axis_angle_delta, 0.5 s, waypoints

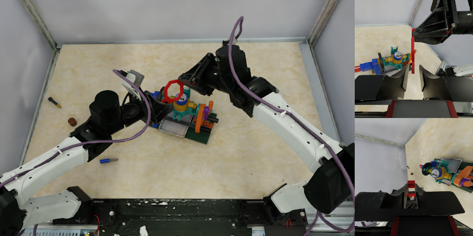R 338 -29 287, 67 59 -46, -8 -56 -83, 19. L 270 27 248, 61 -78 -15, -65 -60 46, 31. Camera -167 -35 953, 49 4 -87, 1 -100 -4

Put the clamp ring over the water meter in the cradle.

right gripper: 0.0
left position: 0.3 0.0 0.1; rotation: 0.00 -0.26 0.97 0.8; gripper: 2.7
